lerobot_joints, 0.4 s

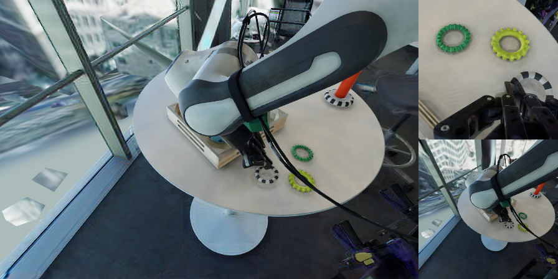R joints 27 54 5 -74 -15 87 -10, 498 226 40, -46 -51 -73, -74 68 0, 9. Camera 290 524 479, 60 -34 -73, -48 -88 1
{"j1.pos": 26.9, "j2.pos": 54.4, "j3.pos": 4.7, "j4.pos": -74.3, "j5.pos": -14.8, "j6.pos": 86.5, "j7.pos": -10.3, "grip.pos": 10}

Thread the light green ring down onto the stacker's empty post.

{"j1.pos": 27.4, "j2.pos": 59.5, "j3.pos": 4.8, "j4.pos": -67.8, "j5.pos": -13.9, "j6.pos": 83.1, "j7.pos": -9.2, "grip.pos": 32}
